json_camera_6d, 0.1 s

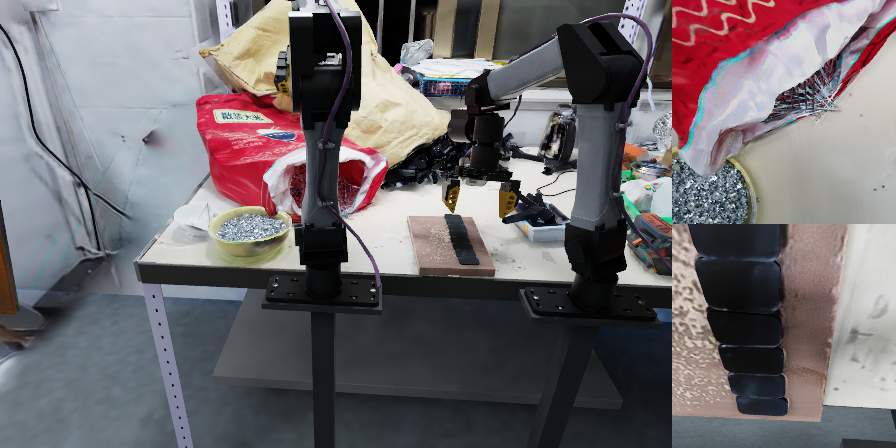R 295 -29 972, -9 98 19, 100 9 -3, 93. L -43 -268 944, 3 57 82, 100 5 -7, 93. Camera 521, 0 -88 -47
{"right": {"position": [0.295, -0.029, 0.972], "rotation": [0.046, -0.189, 0.981, 0.995, 0.093, -0.029], "gripper": 0.093}, "left": {"position": [-0.043, -0.268, 0.944], "rotation": [0.079, -0.823, 0.562, 0.997, 0.050, -0.067], "gripper": 0.093}}

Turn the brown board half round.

{"right": {"position": [0.288, -0.004, 0.994], "rotation": [0.006, -0.189, 0.982, 0.992, 0.126, 0.018], "gripper": 0.093}, "left": {"position": [-0.043, -0.268, 0.944], "rotation": [0.079, -0.823, 0.562, 0.997, 0.050, -0.067], "gripper": 0.093}}
